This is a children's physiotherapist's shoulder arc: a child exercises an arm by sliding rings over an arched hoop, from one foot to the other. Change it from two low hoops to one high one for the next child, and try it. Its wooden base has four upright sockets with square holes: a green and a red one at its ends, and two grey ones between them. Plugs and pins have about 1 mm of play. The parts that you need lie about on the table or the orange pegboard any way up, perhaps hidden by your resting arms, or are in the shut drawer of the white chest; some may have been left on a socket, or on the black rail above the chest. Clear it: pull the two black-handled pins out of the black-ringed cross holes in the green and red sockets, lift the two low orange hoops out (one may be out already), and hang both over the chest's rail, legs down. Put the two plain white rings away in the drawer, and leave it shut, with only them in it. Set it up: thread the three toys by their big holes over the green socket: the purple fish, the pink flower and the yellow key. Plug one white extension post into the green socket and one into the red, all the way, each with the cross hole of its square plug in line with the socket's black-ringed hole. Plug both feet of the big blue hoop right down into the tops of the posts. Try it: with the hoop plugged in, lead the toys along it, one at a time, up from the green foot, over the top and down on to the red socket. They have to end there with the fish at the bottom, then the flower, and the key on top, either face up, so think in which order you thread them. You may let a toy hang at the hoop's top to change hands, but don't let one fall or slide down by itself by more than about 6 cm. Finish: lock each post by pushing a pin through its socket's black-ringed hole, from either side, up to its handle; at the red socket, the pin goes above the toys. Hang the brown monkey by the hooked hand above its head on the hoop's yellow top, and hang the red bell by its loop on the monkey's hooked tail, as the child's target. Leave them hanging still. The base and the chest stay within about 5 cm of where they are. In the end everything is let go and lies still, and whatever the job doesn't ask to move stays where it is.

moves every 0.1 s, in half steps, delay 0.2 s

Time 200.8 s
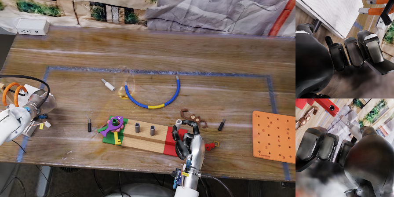C558 R528732369447502585415501447016e542716217 L395757395454587520539500592033e370684274

R498500500
hold
hold
hold
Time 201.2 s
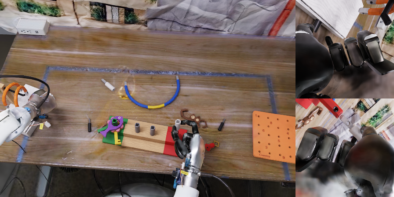C558 R527732369447508585415502447016e542716216 L395757395454587520539500592033e370684274

R498502500
R496506500
R496508500
R498510500
R500512500
R500514500
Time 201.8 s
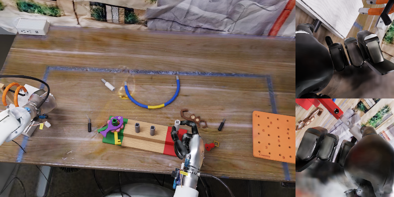C558 R527733369447508585415502447016e542716217 L395757395454587520539500592033e370684274

R500518500
R500522500
R502522498
R500524498
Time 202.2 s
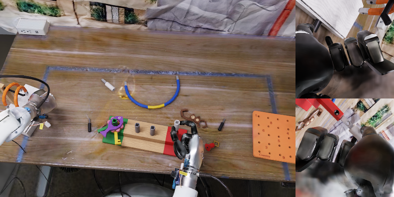C558 R527734370448507585415503447016e542716217 L395757395454587520539500592033e370684274

R500526498
R500520498
R500518500
R500518500
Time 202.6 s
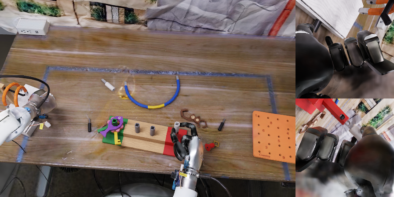C558 R527738369448507585415502447016e542717218 L395757395454587520539500592033e370684274

R500516500
R500516500
R500518500
R500516500
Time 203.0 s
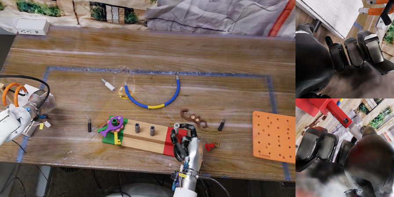C558 R527740369448507585415502447016e543717219 L395757395454587520539500592033e370684274

R500510500
R500508500
R500508500
R500506500
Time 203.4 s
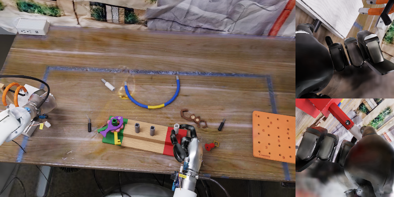C558 R527741369447507585415503447016e543717219 L395757395454587520539500592033e370685275

R500506500
R500506500
R500506500
R500506500
R500506498
R500506498
R500506500
R500504500
R500504498500500500522 L527502516500504500500
R500506498500500500522 L553502532500508500500
R500506500498500500516 L542502523500506500500
R507496489 L542504523500506500500
R516490479 L551504532500508500500
R522492470 L567502539500512498500
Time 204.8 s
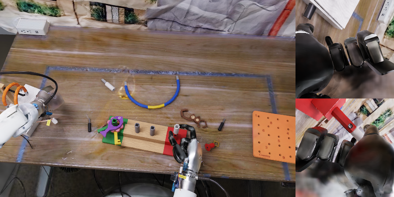C558 R527743369447508584415502447031e543717218 L402758400455586522543500590033e373688280

R518494478 L546502528500508500500
R527490482 L546504528500508500500
R541486481 L555504534498510500500
R550486478 L567502539500510500500
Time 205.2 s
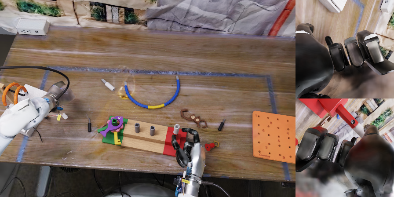C558 R530742364447508584416501447031e545715215 L413758407456587525549499587033e377691287

R539488485504502498500 L548500528500508500500
R546486498 L550504526500508500500
R561482509 L553504534500508500500
R575480512 L567504539500510498500
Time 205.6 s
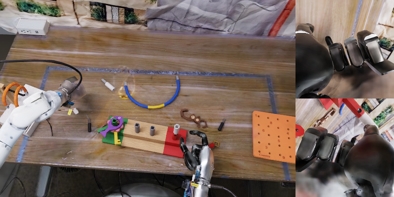C558 R537741362447508584415502447031e549714212 L423759413458586527554500584033e383694295

R557478509 L548502528498508500500
R557480513 L548502528498508500500
R564478517 L555502534500510500500
R578474520 L567502539500512500500
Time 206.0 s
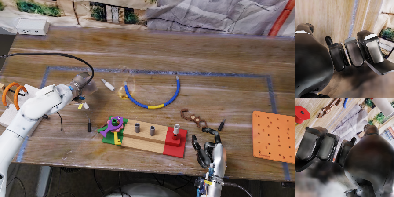C558 R548739364447508584415501447031e553714213 L434759419460587529559500581033e390696303

R559478513 L548502528500508500500
R559478513 L546502528500508500500
R559480515 L549504530500508502500
R563478515 L555502532500510500500
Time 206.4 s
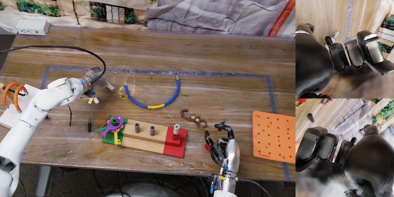C558 R560736366447508584415501447031e558714214 L444760425462587532564500577033e397696311

R553480512e531498510 L546502526498508500500
R537488507e525498506 L523504516
R529490506 L521502512500504500500
R527490506 L519502513
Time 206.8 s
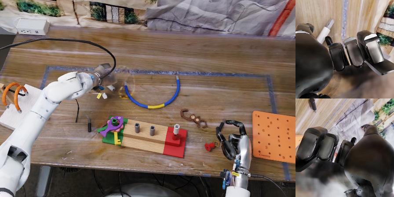C558 R570733369447508585415502447031e563714216 L454760430463587533568500574033e403694317

R527490506 L521502512
R523490506 L519500511500504500500
R518492505 L515502509
R518490503 L511500509
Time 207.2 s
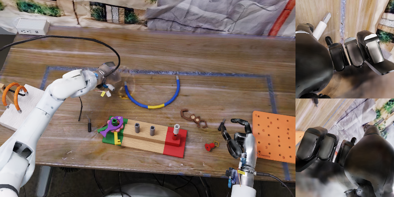C558 R574733370447508585415502447031e565714217 L457761432464587534569500572033e406694319

R518492503 L513502507500502500500
R518492505 L515500509
R512492503 L508500505
R508492501 L504500502
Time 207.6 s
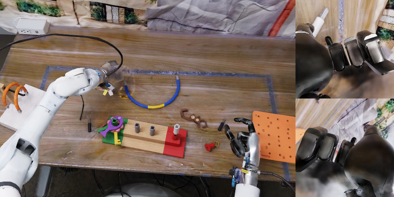C558 R577732370447508585415502447031e566714217 L460761434465587535570500571033e407693321

R504494500
R502494500
R502494500
R502494500
R502494500
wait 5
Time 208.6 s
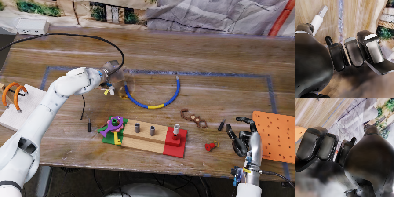C558 R578731370448507585415503447031e567714218 L460761434465587535570500571033e408693322

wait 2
L500506502
L498512502
L496514502
L496514502
L498512502
L498512502
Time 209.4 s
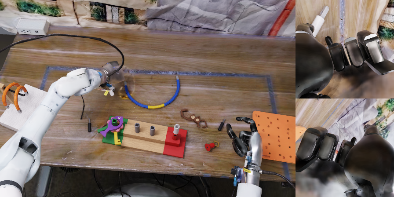C558 R578731370448507585415503447031e567714218 L460763435465587535570500571033e409693322

L496512504
L496514504
L496514504
L496516502
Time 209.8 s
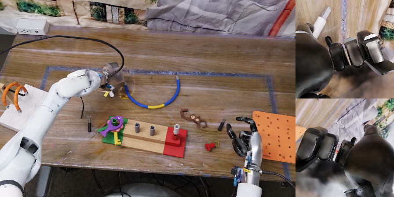C558 R578731370448507585415503447031e567714218 L459766435465587535571500571033e410693322

L496514502498500500500
L498510502
L498510504
L496512502
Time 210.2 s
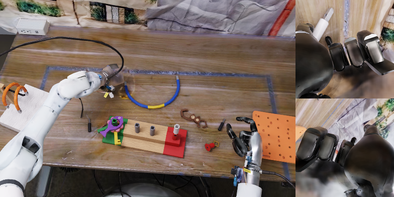C558 R578731370448507585415503447031e567714218 L459768436465587534571501571033e411693323

L496516502
L496514502
L498512502
L498510502
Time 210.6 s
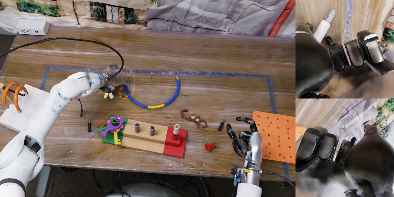C558 R578731370448507585415503447031e567714218 L459771436465587534571501571033e412693323

L498508500
L498506498
L498506498
L500500500
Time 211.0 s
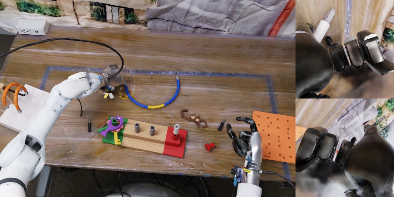C558 R578731370448507585415503447032e567714218 L459771437465587535571500571033e412692324

hold
L500500498
hold
L500500498500500500465
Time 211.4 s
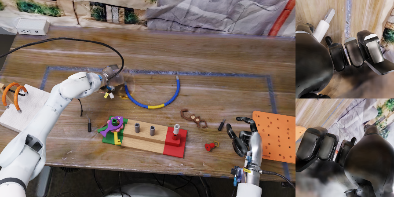C558 R578731370448507585415503447032e567714218 L459771437465587535571500571033e412692324

L500500498500500500465
L500500498500500500486
L498500500500500500486
L498500500500500500486
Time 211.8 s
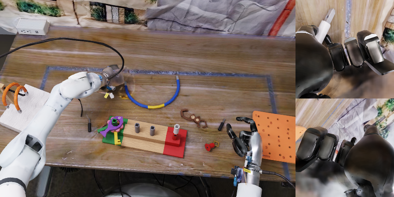C558 R578731370448507585415503447032e567714218 L459771437465587535571500571017e412692324

hold
L500482496500500498490
L500464494498500496490
L503446486495496486490
L504436478490492479490
L501436466488490473490
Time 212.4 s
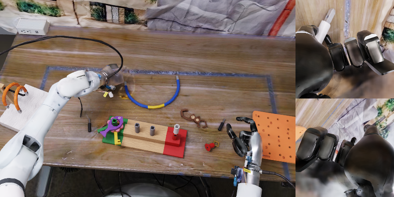C558 R578731370448507585415503447032e567714218 L460766435468589532570499571017e409692322

L501438462485490469490
L501446458483488467490
L501450458483488465490
L500456456483488465490
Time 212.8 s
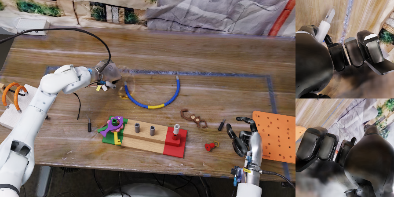C558 R578731370448507585415503447032e567714218 L461754426487597519564494577017e404694318

L498460456483488467490
L498462456483488467490
L500464456483488467490
L498466456481486467490
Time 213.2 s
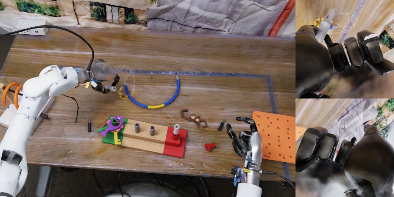C558 R578731370448507585415503447032e567714218 L463746417510599506556489582017e400697311

L500468456481486467490
L498470456483488467490e476516454
L500474456483488467490e478516452
L498478454481488469490
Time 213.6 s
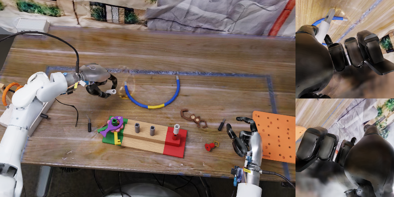C558 R578731370448507585415503447032e567714218 L465739407534594495546488588017e397702303

L502480452481488467490
L502478452481488467490
L504480452481488467490
L504482452481488465490
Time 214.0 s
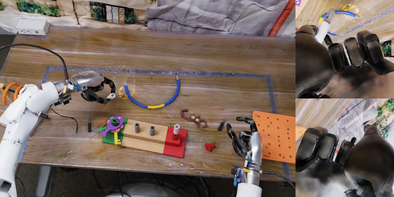C558 R578731370448507585415503447032e567714218 L466734398556582487536490593017e394706293

L502488456483488467490
L500496470488492481490
L500496476491494485490
L502492476491494483490
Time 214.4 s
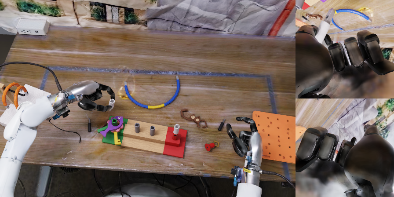C558 R578731370448507585415503447032e567714218 L467732390572567483528495596017e394710283

L502498476491494483490
L500498480493494487490
L499498488495496492490
L499496490495498492490
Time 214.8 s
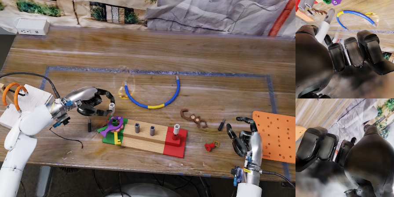C558 R578731370448507585415503447032e567714218 L467731385579558482524497597017e395712277

L501494488495498490490
L501498486495496488490
L501500484493496489490
L499498490496498494490
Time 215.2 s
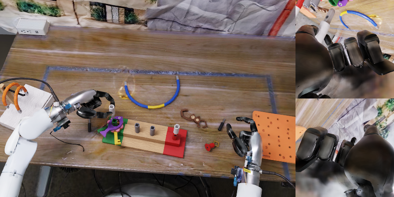C558 R578731370448507585415503447032e567714218 L468730383583552481522499597017e396713274

L500498496
hold
hold
hold
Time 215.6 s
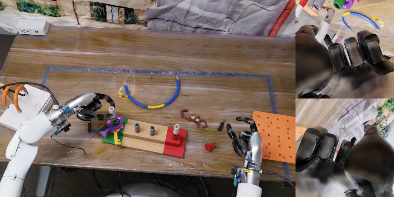C558 R578731370448507585415503447032e567714218 L468730382585550481522500598017e396714272

L498504502
L498510504
L498510502
L500508502
L500508502
L500510502
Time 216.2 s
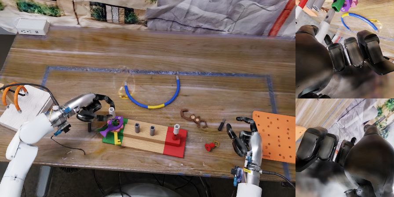C558 R578731370448507585415503447032e567714218 L467732382585550481521501598017e397714273

L502508502
L502510502
L502512500
L500514500
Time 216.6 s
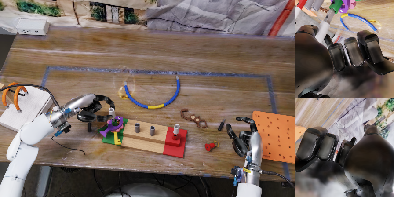C558 R578731370448507585415503447032e567714218 L467734382585550481521500598017e397714273

L500518500
L500518500
L500520498
L500518498
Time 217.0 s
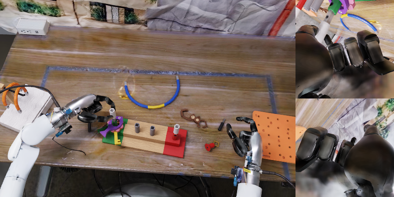C558 R578731370448507585415503447032e567714218 L468736382585549481521500598017e398714274

L500516500
L500518500
L500522500
L500522500
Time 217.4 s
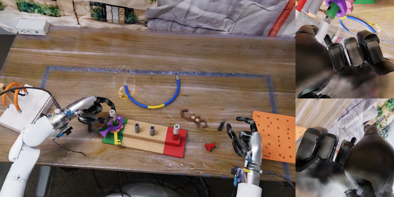C558 R578731370448507585415503447032e567714218 L468737382585549482522499598017e398714274

L500500500500500500490
L500500500
hold
hold
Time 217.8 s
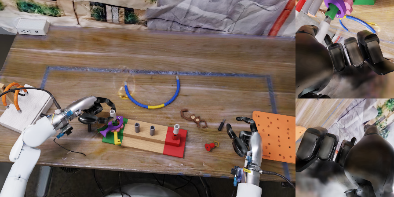C558 R578731370448507585415503447032e567714218 L468738383585549482521499598017e399714274

hold
L500508500
L500512498
L500518498
L500520498
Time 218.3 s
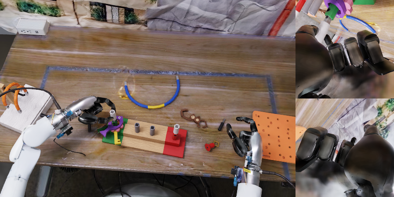C558 R578731370448507585415503447032e567714218 L468738383585549482521498598017e399715275

L500524500
L500526500
L500522498
L500520496
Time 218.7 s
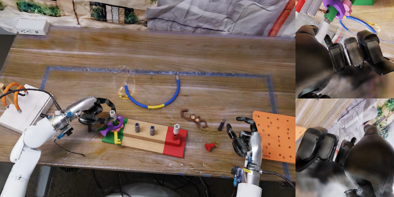C558 R578731370448507585415503447032e567714218 L468739383586548483522497598017e399715275

L500520496
L500518496
L500516496
L500516496
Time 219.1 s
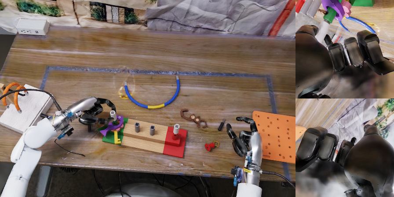C558 R578731370448507585415503447032e567714218 L468740383586548483521497598017e400715275

L500514496
L500514496
L500520496
L500526496
L500528496
L500526496
L498522496
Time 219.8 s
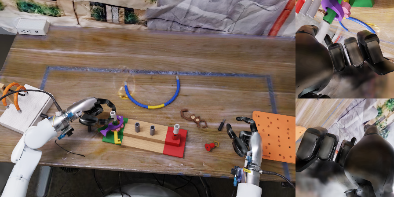C558 R578731370448507585415503447032e567714218 L468741383586548483521496598017e400715276

L498522496
L500522496
L500522496
L498522496
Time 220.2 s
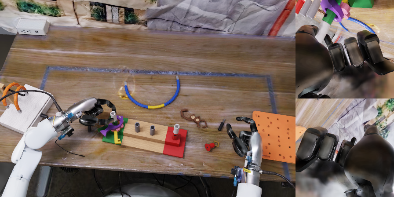C558 R578731370448507585415503447032e567714218 L468741383586548483522496598017e400715276

L498522496
L500522496
L500518496
L498518496
L500518496
L500518496
L498518494
L498518494
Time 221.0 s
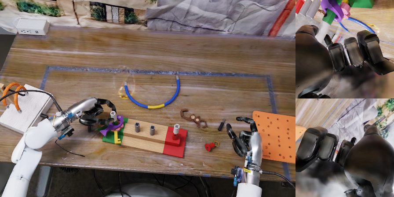C558 R578731370448507585415503447032e568714218 L468741383586548483521497598017e400715276

L500518494
L500518494
L498518494
L498518494
R491506511494494495500 L498518494496500502521
R480512522489490487500 L500518494496500502521
R469514535484486479500 L484510497496500502516
R461514541482482475500 L468486505
R454512546482480471500 L446470508
R454510546482480471500 L436462507
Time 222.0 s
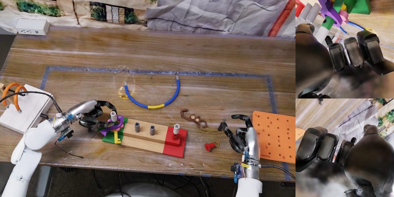C558 R573736376442524578421507439032e572714222 L465743382585549481522500598032e398714275

R450506546482480473500 L436456497502500502507
R452502546484482473500 L439454489502500502507
R464496531491488483500 L461470489
R460496531491486483500 L467476491500498500505
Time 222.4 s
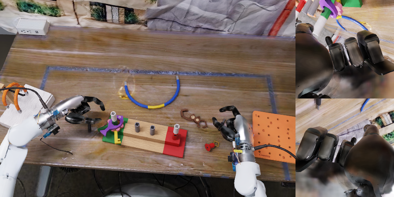C558 R565739384440546566431513428032e580714230 L454734382585549481522499598038e393711275

R451506538486484475500 L469474486
R440496547484480471500 L475480492
R431490546484478471500 L490492499
R429488544484480471500 L500498500
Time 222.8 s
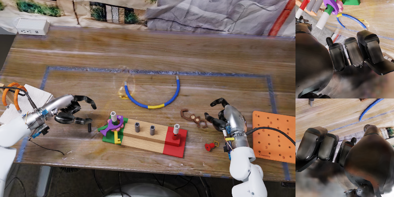C558 R557740391443562554441515420032e587713242 L448730380585549482521499598041e390709272

R425490542484480471500
R419492539484480473500
R419496537486480473500
R446498524491486483500
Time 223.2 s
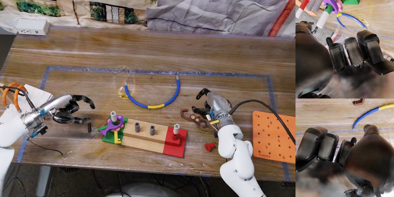C558 R544740398451579538455515412032e591711260 L448730380585549482521499598041e390709272

R447506520491486483500
R444518523486486475500
R445512518488488481500
R441512519491488483500
